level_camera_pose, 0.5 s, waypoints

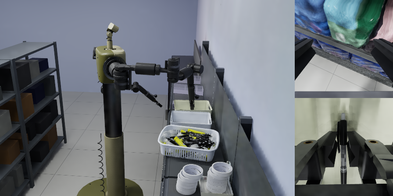R 330 820 2003, 12 98 17, -4 18 -98, 14. L 125 1055 2692, 69 69 22, 30 0 -95, 78. Base. Camera 849, 0 34 94, 100 0 0
R583705751512598517496518402014 L531764923569569522530500405078 B500500500

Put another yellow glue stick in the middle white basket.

R582705750512598516496517401021
